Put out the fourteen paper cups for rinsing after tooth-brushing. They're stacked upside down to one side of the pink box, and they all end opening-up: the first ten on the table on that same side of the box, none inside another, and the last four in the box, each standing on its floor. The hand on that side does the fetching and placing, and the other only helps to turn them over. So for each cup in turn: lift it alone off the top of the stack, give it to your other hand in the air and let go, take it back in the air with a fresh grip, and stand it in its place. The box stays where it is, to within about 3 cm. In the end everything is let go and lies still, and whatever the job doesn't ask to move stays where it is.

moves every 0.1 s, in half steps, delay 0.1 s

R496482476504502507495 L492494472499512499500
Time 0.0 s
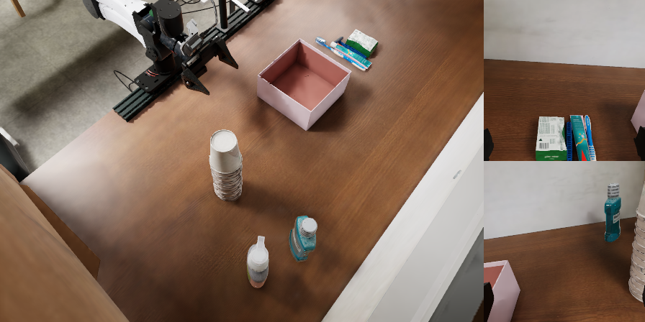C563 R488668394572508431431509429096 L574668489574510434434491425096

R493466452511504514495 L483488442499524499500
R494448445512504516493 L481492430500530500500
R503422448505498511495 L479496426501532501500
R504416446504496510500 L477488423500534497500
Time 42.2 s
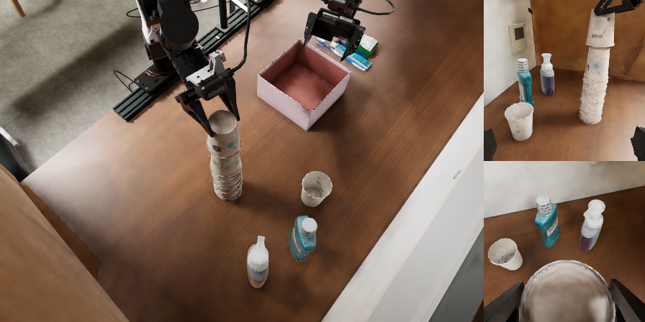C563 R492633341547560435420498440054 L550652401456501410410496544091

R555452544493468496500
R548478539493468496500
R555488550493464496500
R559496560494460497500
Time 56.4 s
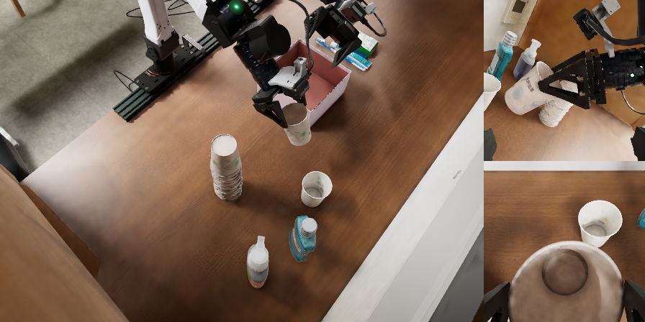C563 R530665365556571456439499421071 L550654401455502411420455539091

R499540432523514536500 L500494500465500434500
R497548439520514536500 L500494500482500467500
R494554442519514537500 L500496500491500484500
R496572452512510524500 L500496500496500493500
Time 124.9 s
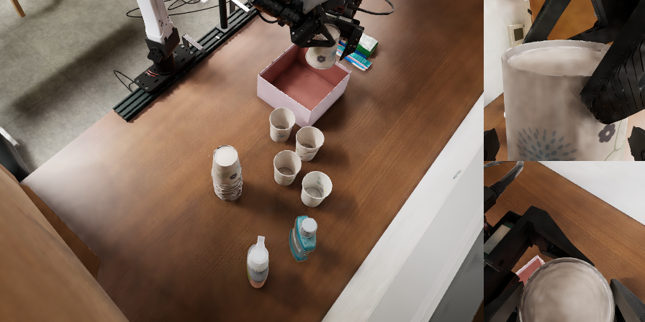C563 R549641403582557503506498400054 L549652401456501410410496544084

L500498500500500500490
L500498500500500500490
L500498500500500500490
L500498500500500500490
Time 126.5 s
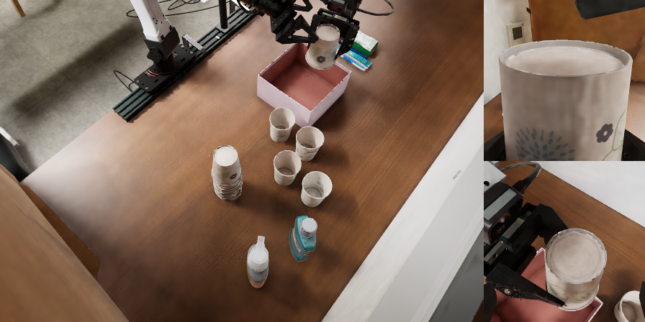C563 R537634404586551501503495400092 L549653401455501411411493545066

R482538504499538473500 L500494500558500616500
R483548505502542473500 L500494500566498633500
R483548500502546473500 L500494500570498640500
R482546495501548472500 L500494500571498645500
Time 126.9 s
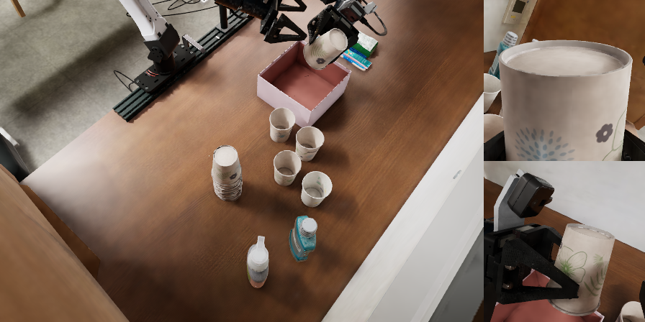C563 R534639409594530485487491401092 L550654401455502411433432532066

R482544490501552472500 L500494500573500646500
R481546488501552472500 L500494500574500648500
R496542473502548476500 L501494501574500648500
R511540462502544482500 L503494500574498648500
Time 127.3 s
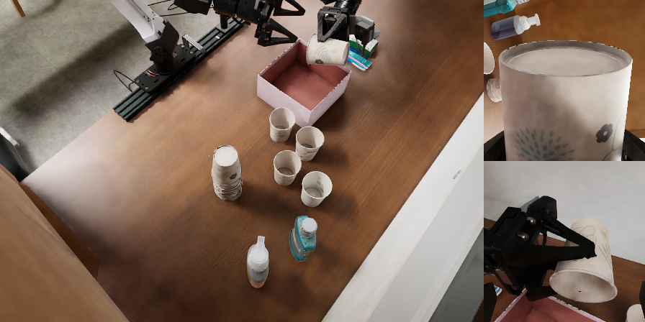C563 R532644413595512470470493405092 L550656401455503411488401503066

R525536457503534494500 L501494499554498606500
R528534463503522503500 L501494499532498566500
R525516468501514501500 L501492499515500533500
R523498475503510497500 L501492499507500516500
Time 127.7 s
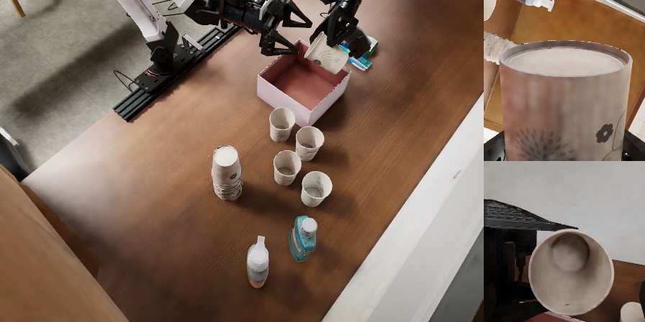C563 R537651409590509458458495409092 L549657401455503411539411477066

R523486478502508496500 L500492500501500507500
R523476475500508492500 L501490499
R523474475500508492500 L501492499
R525480477500508494500 L501492499
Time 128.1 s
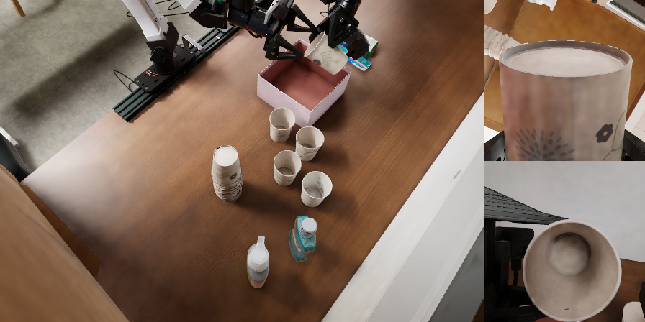C563 R539653408590510457458495410092 L549657401455503411542413475066

R523480478500506494500 L501492499
R517478481500506494500 L500494500
R515476483500506492500 L500496500
R512476486500504492500
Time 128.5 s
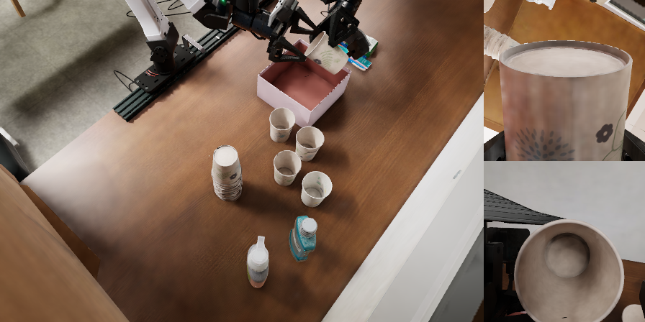C563 R541653407589510456457495410092 L549656401455503411542412476066

R512480486500504494500
R510480488500504494500
R510480488500504494500
R507484490500504494500
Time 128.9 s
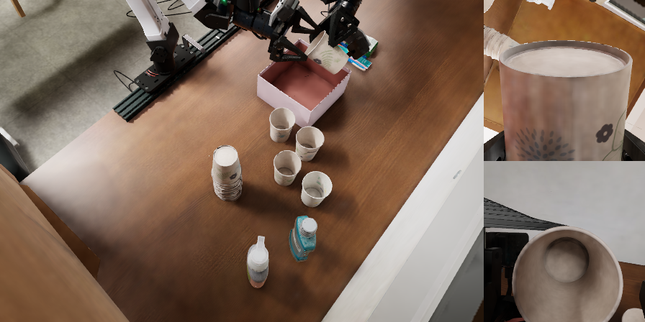C563 R541651406589509456456495410092 L549656401455503411542412476066

R504490493
R502496496
R500498497
hold
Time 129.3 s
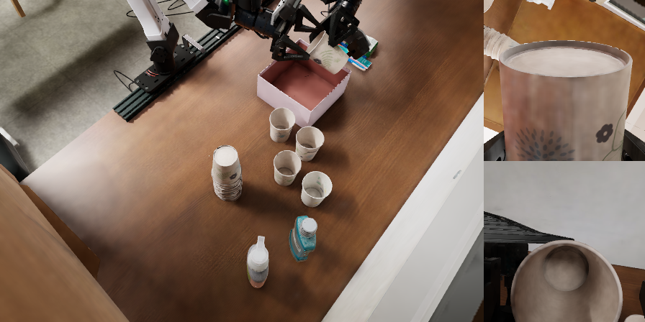C563 R542650405589507455456496410092 L549656401455503411542412476066

hold
hold
hold
hold
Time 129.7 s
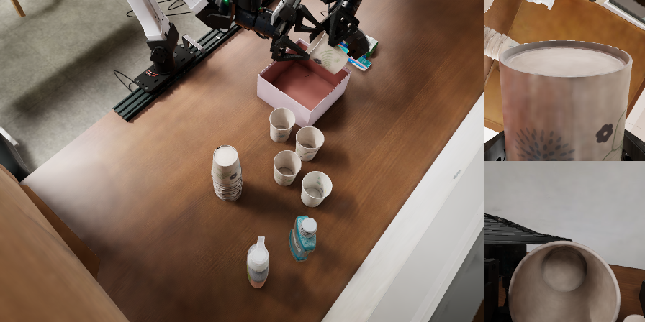C563 R542650405589507455455496411092 L549656401455503411542412476066

R500500500500500500495
R500500500500500500495
R500500500500500500490
R500500500500500500490
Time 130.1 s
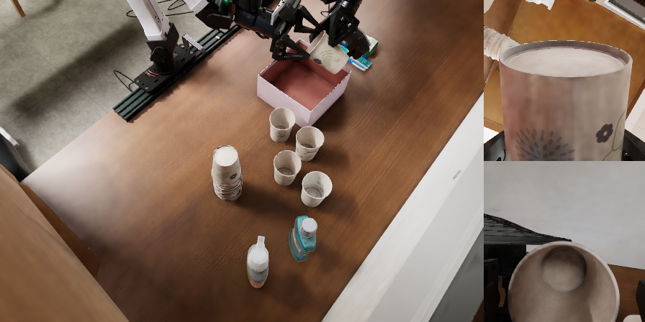C563 R542650405589507455455496411084 L549656401455503411541412476066

R500498500500500500490
R500498500500500500490
R500500500500500500490
R499500499500502500490
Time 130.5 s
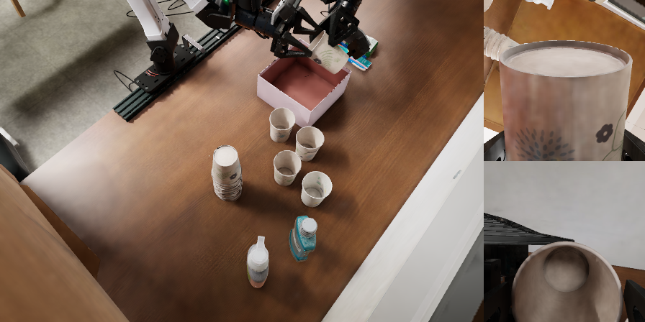C563 R542650405589507456456496410071 L549656401455502411541412477066

R499500499500502500490
R499500499500502500495
R499500499500502500495 L500500500500500500526
R499500499500502500495 L500500500500500500526
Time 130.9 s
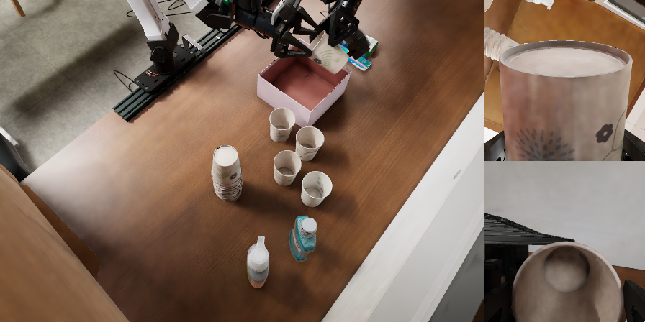C563 R542650405589507455455496411071 L549656401455502411541412477077

R487500474501500501505 L500500500500500500515
R474500450
R473498451
R470496460500490500500
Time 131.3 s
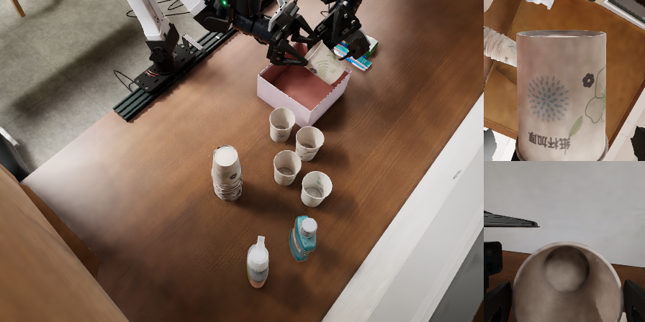C563 R538650396585508449449496414071 L549656401455502411541412477091

R464504462500486503500
R470510471500486503500
R465524492509488516500
R459544506520492530500
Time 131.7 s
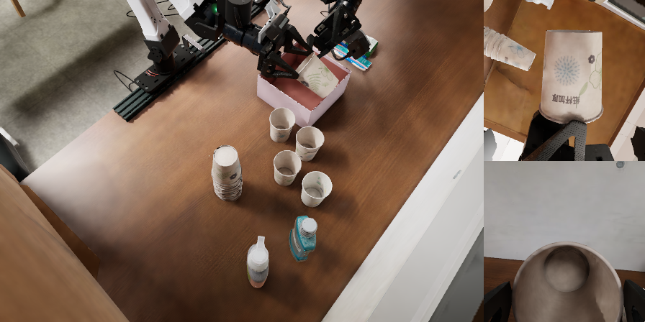C563 R533649387585509448448498415071 L549656401455502411541412477091

R449536504523498533500 L500500500480500458500
R449512499522504526500 L500500500458500418500
R451502494522506523500 L500500500441500385500
R451506492525506523500 L500500500433500368500
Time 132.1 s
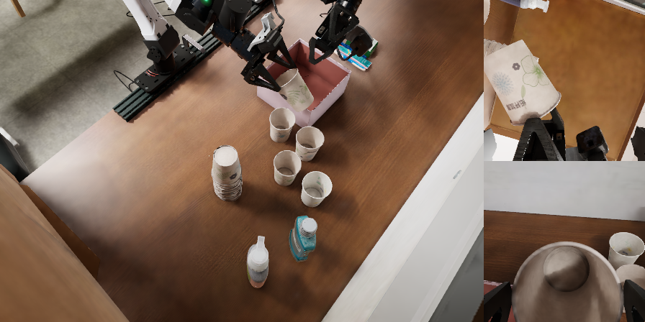C563 R524659386577538449446498416071 L549656401455502411521403487091

R449512490525508523500 L500500500429500358500
R451514492526508525500 L500502500426500355500
R452516493525506526500 L500500500425500354500
R454516492525506526500 L500500500426500352500
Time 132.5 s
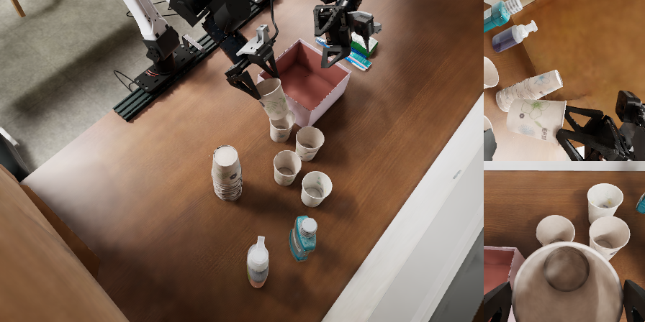C563 R512663384561563451438498421071 L550654401455502411449417524091

R455526490526506528500 L500502500425500351500
R454532492529506530500 L500502500425500351500
R456532492529506530500 L499502501446500394500
R459532492528506529500 L500500500466500435500
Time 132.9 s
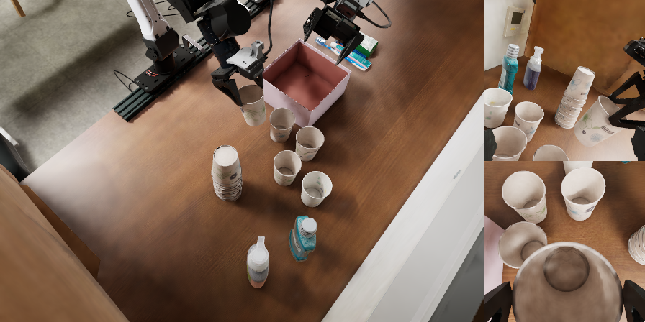C563 R504668381544579457433498426071 L549653401455501411414472543091

R463540493528506529500 L500502500484500468500
R465546495526506530500 L500502500493500484500
R475562497518502519500 L500504500497500491500
R482570498507498507500 L500502500
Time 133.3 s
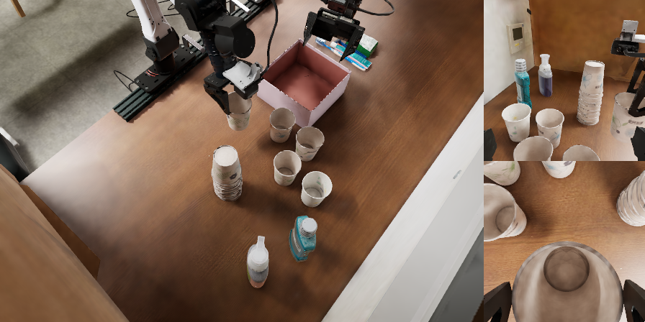C563 R497675379526591469428496431071 L549652401455501411411496545091

R483574505504496502500
R478568518508494506500
R484560518508494506500
R491556517507494504500
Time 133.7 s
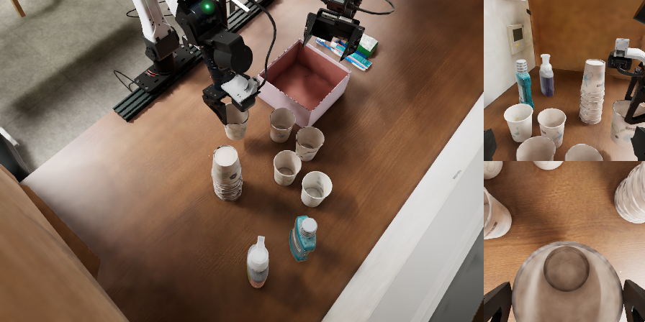C563 R497682377527590466428496431071 L549652401455501411411497545091

R488560519510494504500
R487558521511494506500
R488550519510494504500
R490546518508496503500
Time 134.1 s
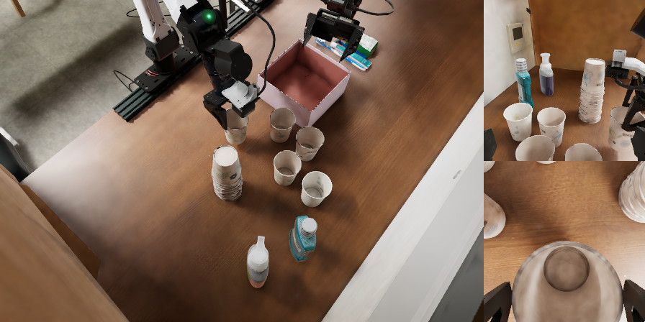C563 R496687377526591467428495431071 L549653401455502411411497545091

R490544521508496503500
R490544521510496504500
R490544521510494504500
R490540521508494503500
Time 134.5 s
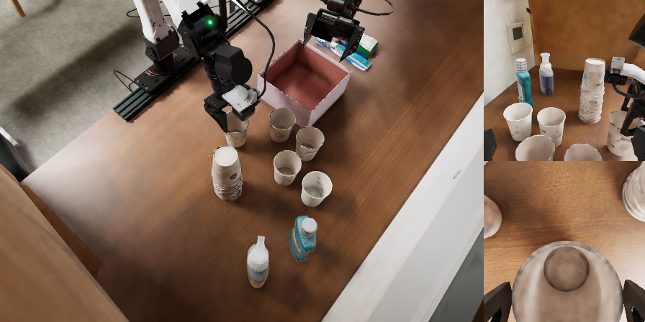C563 R497690377526591467428495431071 L549653401455502411411497545091

R487534521508494503500
R490528521508494503500
R491524520508496503500
R491524520508496503500
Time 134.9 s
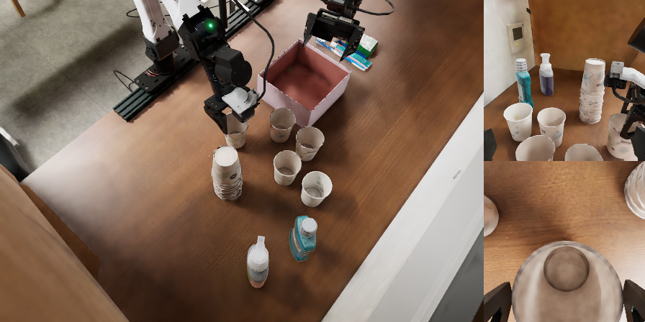C563 R496691377526591467428495431071 L549653401455502411411497545091

R491524520508494503500
R494520517507494502500
R497512511506496500500
R498506507
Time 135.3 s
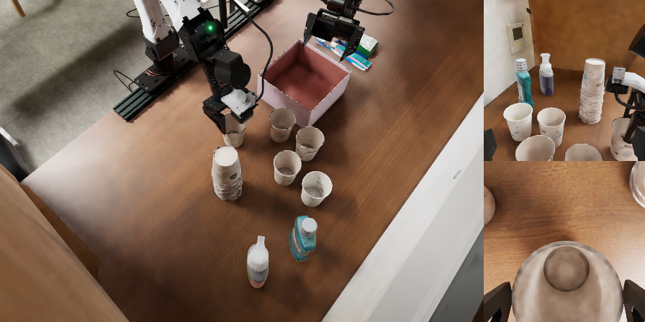C563 R495694379525592470429496430071 L549653401455502411411496545091

R500502503
hold
hold
hold
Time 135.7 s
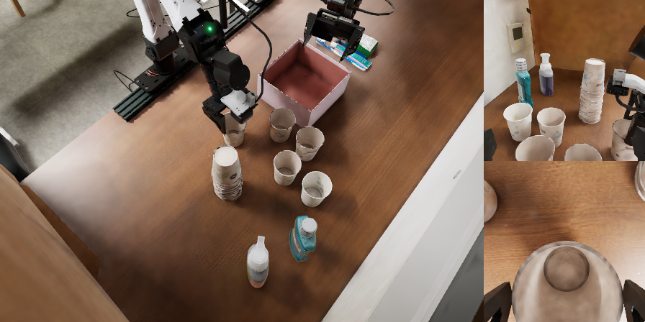C563 R495694379525592471429497429071 L549653401455502411411496545091

hold
R500500500499500501516
R500500500499500501516
R503472497492500494509
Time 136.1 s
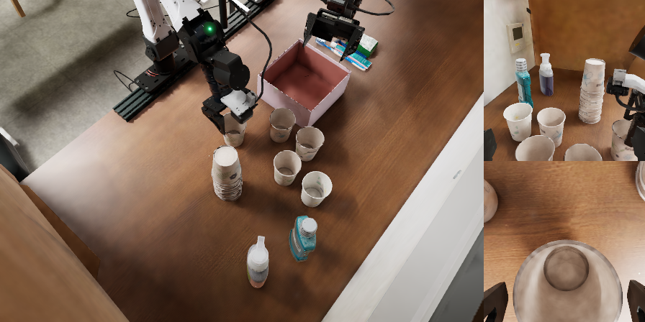C563 R495694379525592471429497429086 L549653401455502411411496545091

R507444493485500487500
R509418492477500478500
R509404492474500475500
R499404484478502480500
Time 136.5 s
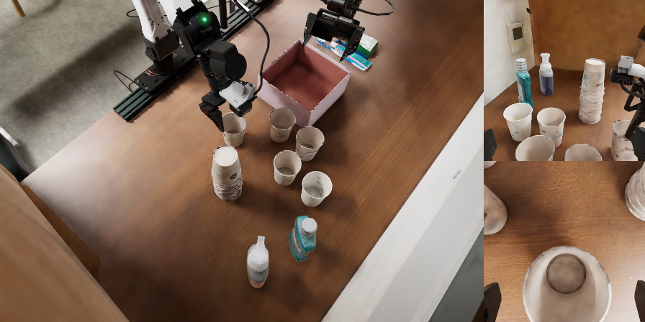C563 R496685378533586462429497430086 L549653401455502411411496545091

R492406477483504485500
R480408447479508484500
R477398417468508472500
R470400404463508469500
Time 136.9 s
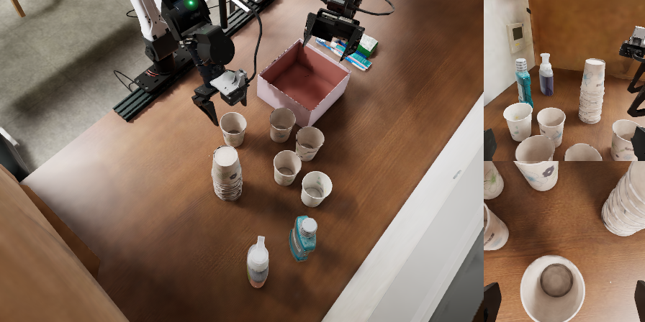C563 R492677374536582455426496433086 L549653401455502411411496545091

R467402407464506471500
R468406411465504472500
R468404411464504471500
R486424444474500478500
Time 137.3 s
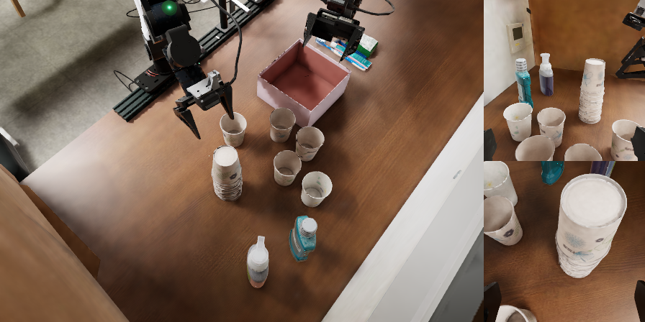C563 R483664355543563435418496442086 L549653401455502411411496545091

R502452476488494487500
R514470495494492494500
R510470493493496496500
R509468492493498496500
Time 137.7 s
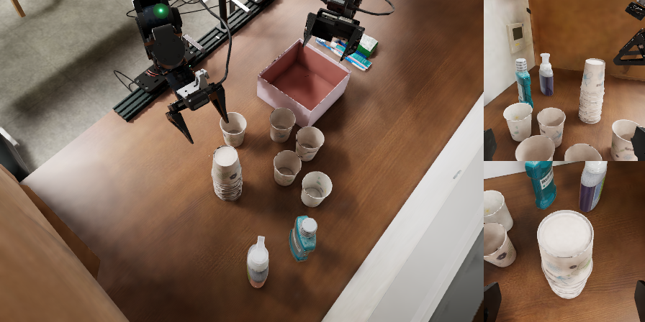C563 R482662353546560434419498441086 L549653401455502411411496545091

R507468493493498496500
R507472493494498497500
R504482496
R501492499
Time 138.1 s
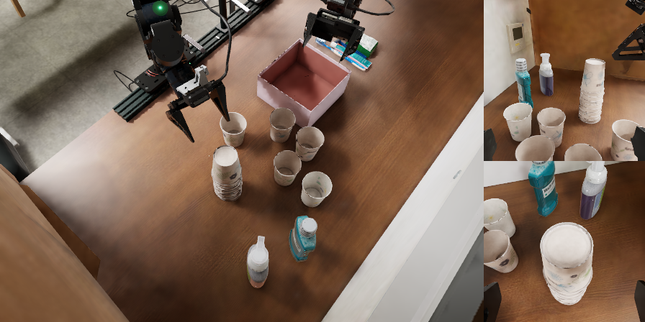C563 R483658352548557433419498441086 L549653401455502411411496545091

hold
hold
hold
R512516486500500500495
R522532471500500500495
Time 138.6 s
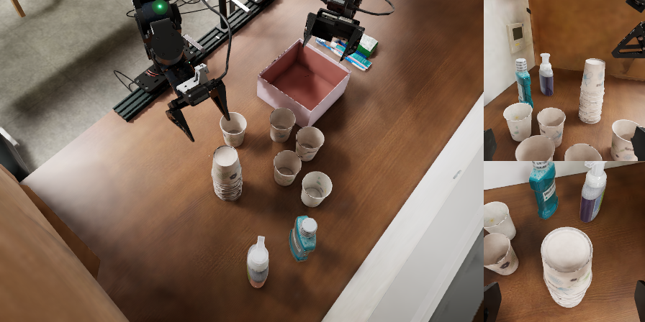C563 R483658352548556433420497441085 L549653401455502411411496545091

R526544461
R525548468
R520538475
R510524485
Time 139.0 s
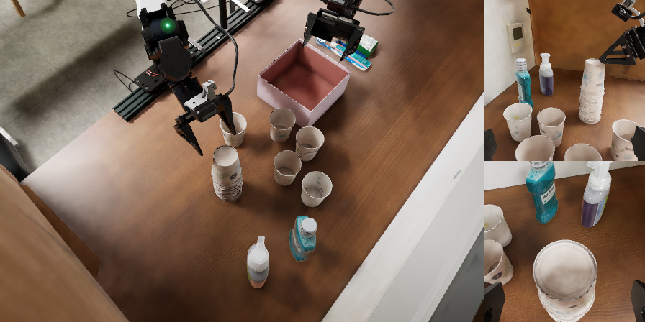C563 R487664346549556433420497439081 L549653401455502411411496545091

R507518485
R507514485
R509516483
R509514483
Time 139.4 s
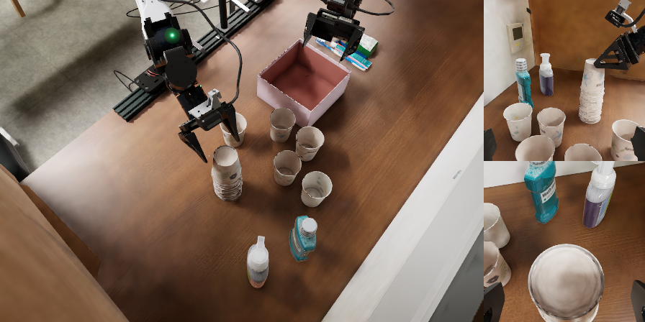C563 R489667344549557434421497439081 L549653401455502411411496545091

R509512483
R507510485
R509510486
R506508489
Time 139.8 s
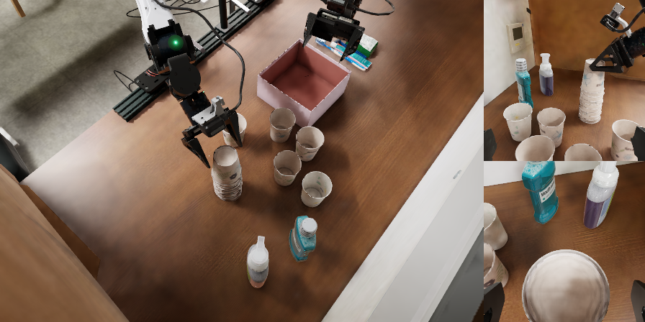C563 R491669342549557434421497439081 L549653401455502411411496545091

R503504492
R502500493
R500500494
R500500494
R502500496
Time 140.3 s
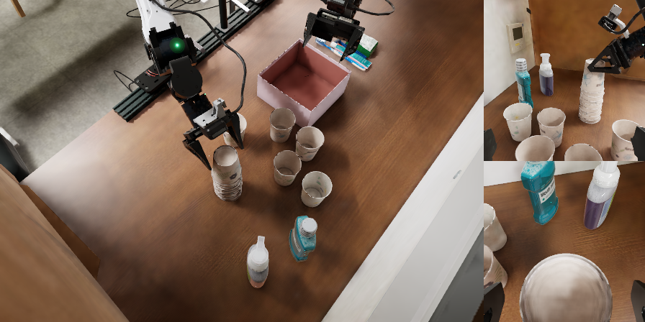C563 R491670341549557434421497439081 L549653401455502411411496545091

hold
hold
hold
R499500499500500500495
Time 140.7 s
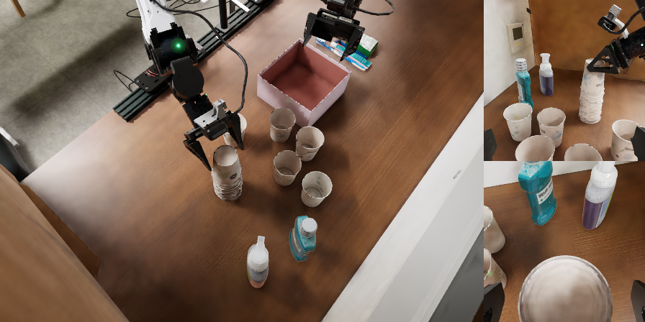C563 R491670341548557433420497441081 L549653401455502411411496545091

R500500500500500500495
R500500500500500500490
R500500500500500500490
R500500500500500500490
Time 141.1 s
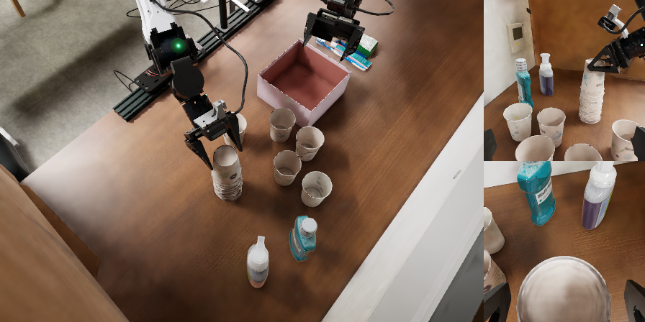C563 R491670341548557433419498441068 L549653401455502411411496545091

R500500500500500500490
R500500500500500500490
R500500500500500500490
R500500500500500500490
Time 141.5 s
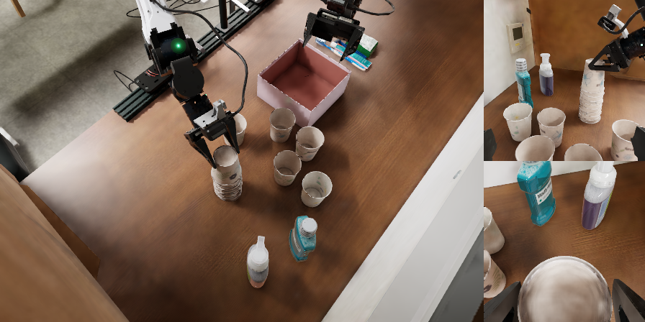C563 R491670341548557433419498441056 L549653401455502411411496545091

R500500500500500500490
R500500500500500500490
R500500500500500500495
R500500500500500500495
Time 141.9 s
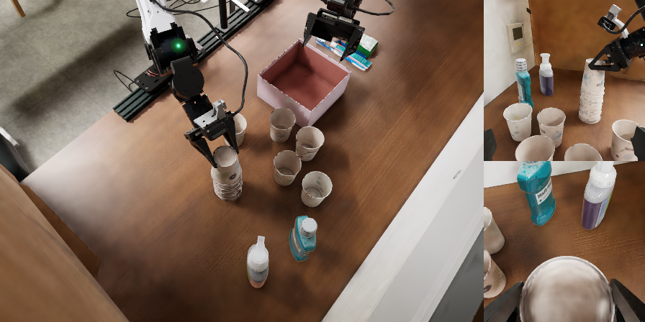C563 R491670341548557433419498441054 L549653401455502411411496545091

R503490497499500499495
R504478493497500497505
R504460493
R504448496
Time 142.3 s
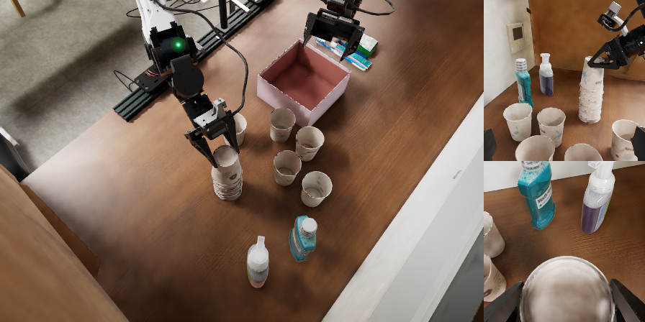C563 R492667339548555432419497441054 L549653401455502411411496545091

R501432499
R501416499
R500400500
R498390504493500498500
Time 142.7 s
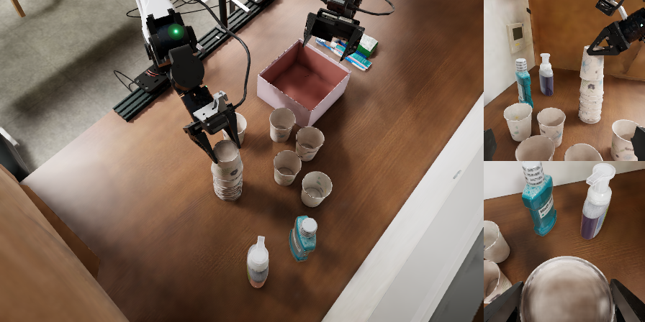C563 R492657338547558434419498441054 L549653401455502411411496545091

R504388516493498498500
R509388524496496498500
R527420543496482498500
R545448556494470497500
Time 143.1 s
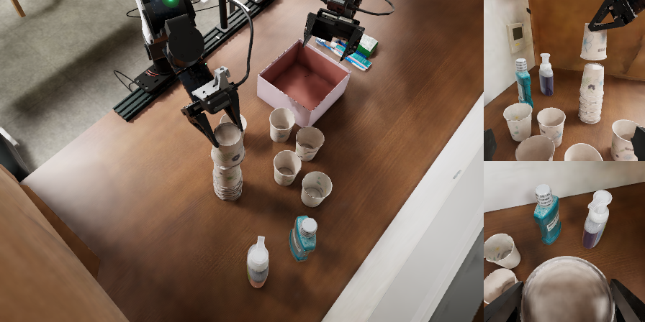C563 R494642340549558435421498439054 L549653401455502411411496545091

R538478555497470500500
R547488561497464500500
R552486566496460498500
R552486569496460498500
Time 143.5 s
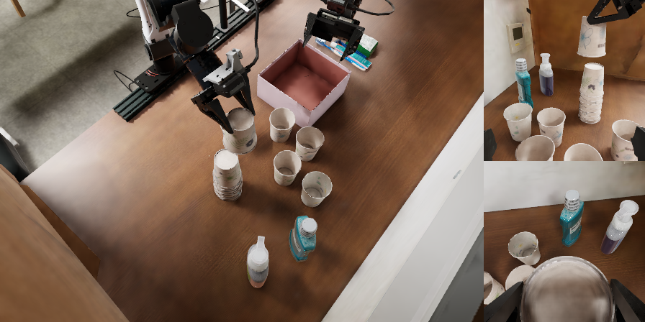C563 R501641346557558442429498430054 L549653401455502411411496545091

R555490575499458499500
R555496578499458499500
R552496572499460499500
R552496575497458500500
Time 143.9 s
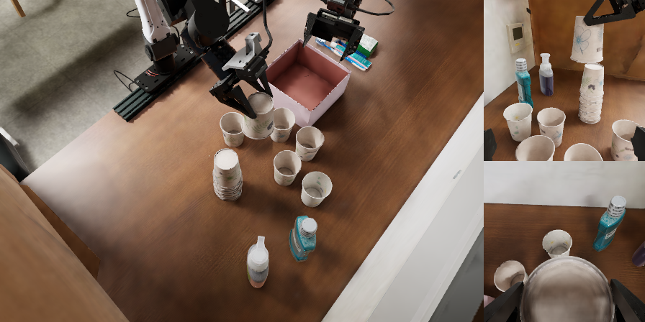C563 R512640356568557455446498416054 L549653401455502411411496545091

R553498579497458500500
R550496573499460499500
R552498572499458499500
R555500572499458499500
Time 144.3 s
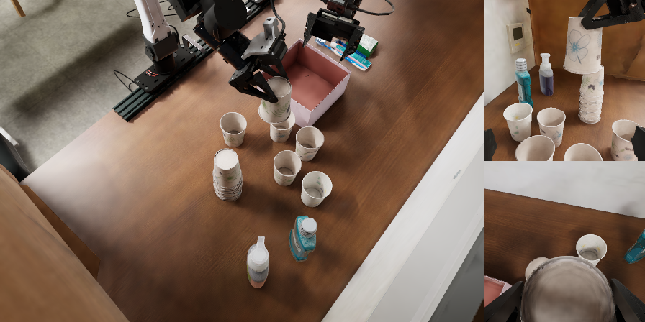C563 R520640365575557467460498408054 L549653401455502411411496545091

R552500566499460499500
R553504568500458500500
R555506569500458500500
R552504566500460500500
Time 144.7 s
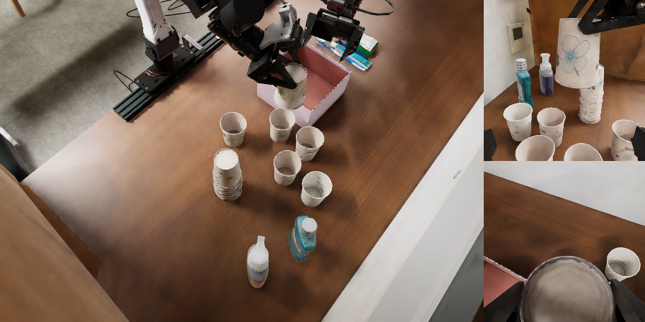C563 R530640375580557483481498402054 L549653401455502411411496545091

R551504571501460499500
R550502573501460499500
R543502569501464499500
R539502570501474499500
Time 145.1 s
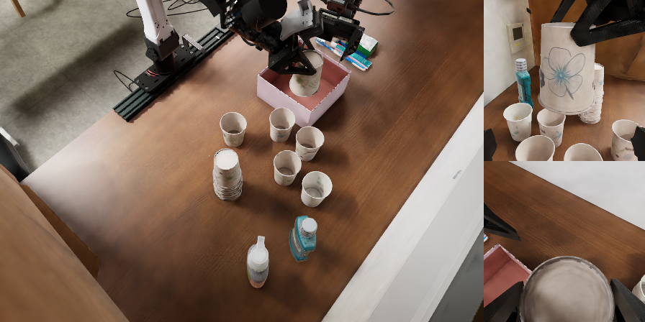C563 R538641383582557496497498400054 L549653401455502411411496545091

R534502567500484500500
R531500564500490500500
R516504537
R509506527
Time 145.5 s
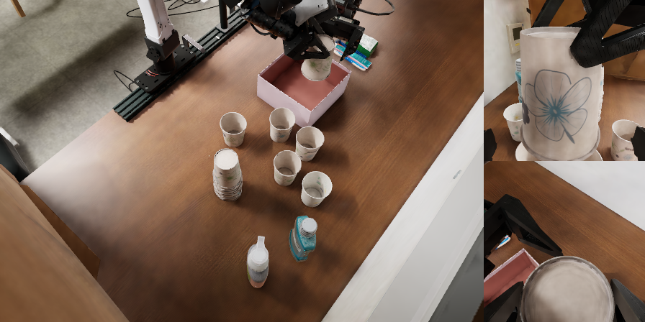C563 R545640394583556505508497400054 L549653401455501411411496545091

R505506526
R506508530
R504510527
R498510521
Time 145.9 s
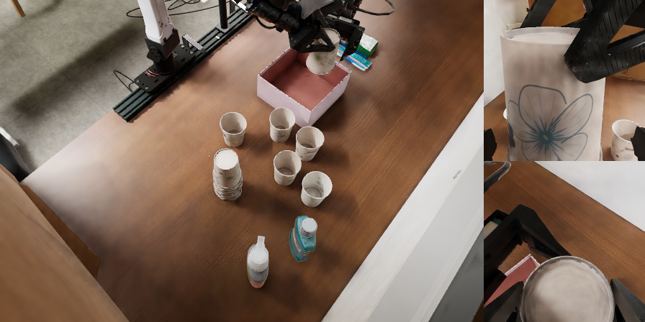C563 R548640399583556504508497400054 L549653401455501411411496545091

R497512520
R497512520
R495512521
R495514521
